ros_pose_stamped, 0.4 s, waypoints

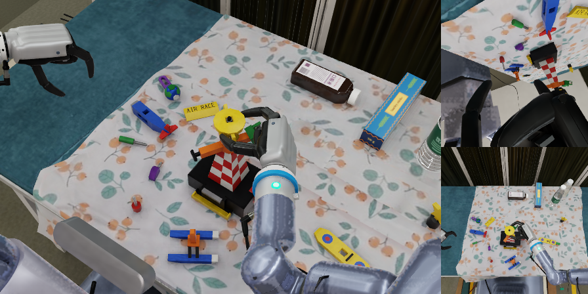R 415 -5 205, 3 100 -1, 100 -3 -4, 49, tips -36 62 130, -37 131 137, -33 84 80, -50 84 71, -68 90 65. L 363 327 165, -12 -73 -67, 89 -38 25, 56, tips 47 53 130, 50 128 138, 39 83 80, 54 84 68, 70 91 59. Camera 9 -247 822, 48 32 -82, 55 -83 0
right_pose: {position: {x: 0.4152, y: -0.0046, z: 0.2047}, orientation: {x: -0.522, y: -0.483, z: -0.494, w: 0.500}}
right_gripper: {position: 0.0491}
right_thumb: {thumb_x: -0.0360, thumb_y: 0.0616, thumb_z: 0.1299}
right_index: {index_x: -0.0367, index_y: 0.1305, index_z: 0.1374}
right_middle: {middle_x: -0.0332, middle_y: 0.0838, middle_z: 0.0795}
right_ring: {ring_x: -0.0498, ring_y: 0.0842, ring_z: 0.0713}
right_little: {little_x: -0.0677, little_y: 0.0897, little_z: 0.0645}
left_pose: {position: {x: 0.3633, y: 0.3265, z: 0.1654}, orientation: {x: 0.788, y: 0.462, z: -0.261, w: 0.313}}
left_gripper: {position: 0.0558}
left_thumb: {thumb_x: 0.0467, thumb_y: 0.0526, thumb_z: 0.1305}
left_index: {index_x: 0.0502, index_y: 0.1278, index_z: 0.1382}
left_middle: {middle_x: 0.0392, middle_y: 0.0831, middle_z: 0.0795}
left_ring: {ring_x: 0.0539, ring_y: 0.0845, ring_z: 0.0684}
left_little: {little_x: 0.0699, little_y: 0.0913, little_z: 0.0590}

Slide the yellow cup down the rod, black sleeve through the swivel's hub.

right_pose: {position: {x: 0.4141, y: -0.0067, z: 0.1909}, orientation: {x: -0.524, y: -0.484, z: -0.493, w: 0.498}}
right_gripper: {position: 0.0000}
right_thumb: {thumb_x: -0.0360, thumb_y: 0.0613, thumb_z: 0.1300}
right_index: {index_x: -0.0367, index_y: 0.1306, index_z: 0.1374}
left_pose: {position: {x: 0.3635, y: 0.3263, z: 0.1656}, orientation: {x: 0.788, y: 0.461, z: -0.262, w: 0.313}}
left_gripper: {position: 0.0604}
left_thumb: {thumb_x: 0.0467, thumb_y: 0.0534, thumb_z: 0.1304}
left_index: {index_x: 0.0503, index_y: 0.1271, index_z: 0.1381}
left_middle: {middle_x: 0.0393, middle_y: 0.0831, middle_z: 0.0796}
